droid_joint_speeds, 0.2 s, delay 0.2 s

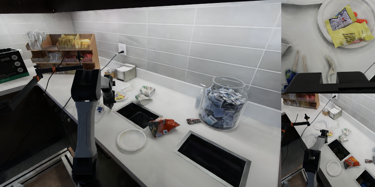R joints 46 123 91 -26 -4 -6, 338 365 14, 32 43 -85, 80 -60 0, 2. Camera -54 -352 575, 60 63 -49, 72 -69 -2

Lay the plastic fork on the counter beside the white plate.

[-0.02, -0.49, -0.22, 0.13, 0.10, 0.17, 1.00]
